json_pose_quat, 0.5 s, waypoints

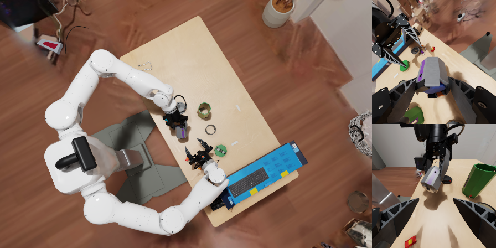R 450 -118 110, -16 85 -50, 98 18 0, 77. L 429 -12 106, 4 -67 -74, -77 45 -45, 60. Camera 388 -162 1407, 6 12 -99, 90 -43 0
{"right": {"position": [0.450, -0.118, 0.110], "rotation": [0.382, -0.554, -0.667, -0.320], "gripper": 0.077}, "left": {"position": [0.429, -0.012, 0.106], "rotation": [0.137, 0.405, -0.841, 0.331], "gripper": 0.060}}

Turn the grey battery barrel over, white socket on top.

{"right": {"position": [0.445, -0.110, 0.114], "rotation": [0.431, -0.580, -0.589, -0.363], "gripper": 0.076}, "left": {"position": [0.433, -0.007, 0.112], "rotation": [0.247, 0.465, -0.736, 0.425], "gripper": 0.046}}
